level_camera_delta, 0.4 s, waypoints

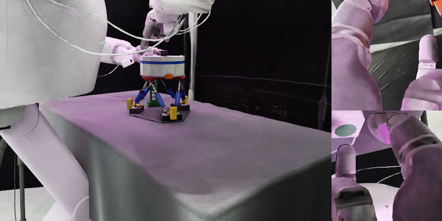R -72 18 1069, -28 94 18, -21 12 -97, 24, tips -49 -80 195, -46 -111 194, -27 -78 95, -8 -80 90, 11 -87 79. L -45 36 1268, 29 4 -96, 88 38 28, 42, tips -54 69 195, -53 122 195, -30 81 94, -8 84 90, 10 90 79. Camera 267, 0 22 98, 100 0 0

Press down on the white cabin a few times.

R497504498500500501503t500500500i500501500 L500500500500500500503t500500500i500499500m500500500
